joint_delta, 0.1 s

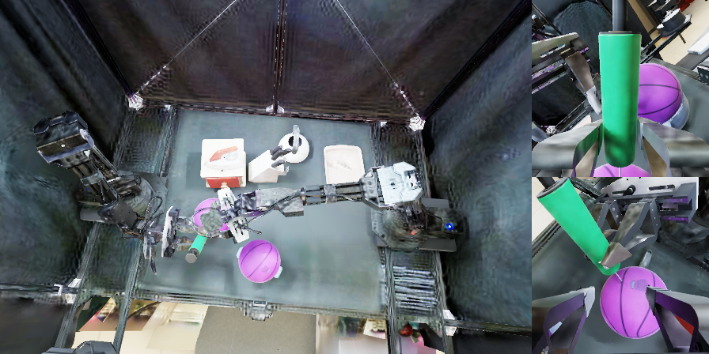R joints 8 27 -20 3 41 -25, -100 147 196, -13 64 -75, 87 44 22, 52. L joints -61 -10 73 120 70 -118, -143 184 174, -12 -99 -9, -75 15 -64, 24. Camera -296 0 1042, 39 1 -92, 8 -100 2

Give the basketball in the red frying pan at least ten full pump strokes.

R534460537472435485501 L500500500500500500476
